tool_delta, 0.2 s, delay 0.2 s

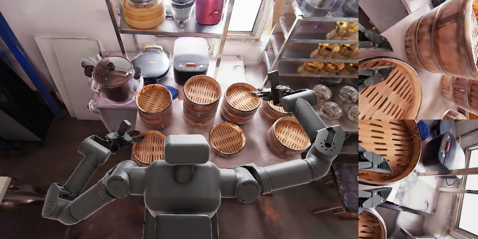R 451 985 765, -26 70 67, 93 0 36, 35. L -233 1111 536, 51 69 51, 71 -1 -70, 35. Camera 1162, 0 86 50, 100 0 0

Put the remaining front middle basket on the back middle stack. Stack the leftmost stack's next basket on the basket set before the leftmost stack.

R511500489500500500501 L511500491500501500501
